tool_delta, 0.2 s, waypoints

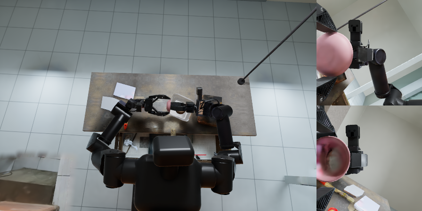R 71 1111 370, -100 1 6, 4 86 50, 98. L 86 1112 370, 100 0 -6, -5 50 -87, 83. Camera 1312, 1 95 32, 100 -1 0

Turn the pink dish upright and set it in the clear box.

R500498504502500501468 L500500500500500500483
